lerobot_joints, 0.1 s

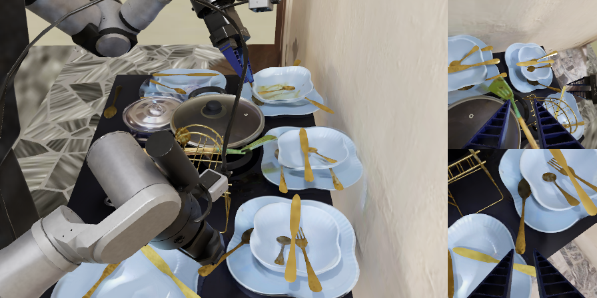R joints -24 -33 12 -113 -48 89 -109, 391 -146 99, 29 40 -87, 80 -60 -1, 30. L joints -38 33 12 -104 64 97 80, 475 166 268, 44 -58 -68, -37 -81 45, 37. Camera 416 -605 692, 1 78 -62, 100 -1 0
{"right_j1.pos": -24.3, "right_j2.pos": -33.0, "right_j3.pos": 11.8, "right_j4.pos": -112.7, "right_j5.pos": -48.1, "right_j6.pos": 89.3, "right_j7.pos": -109.3, "right_grip.pos": 29, "left_j1.pos": -38.3, "left_j2.pos": 33.5, "left_j3.pos": 12.2, "left_j4.pos": -103.8, "left_j5.pos": 63.9, "left_j6.pos": 97.0, "left_j7.pos": 80.5, "left_grip.pos": 35}

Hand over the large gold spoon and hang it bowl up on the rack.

{"right_j1.pos": -25.4, "right_j2.pos": -32.1, "right_j3.pos": 13.4, "right_j4.pos": -112.1, "right_j5.pos": -46.0, "right_j6.pos": 90.2, "right_j7.pos": -107.3, "right_grip.pos": 30, "left_j1.pos": -38.3, "left_j2.pos": 33.5, "left_j3.pos": 12.2, "left_j4.pos": -103.8, "left_j5.pos": 63.9, "left_j6.pos": 97.0, "left_j7.pos": 80.5, "left_grip.pos": 35}
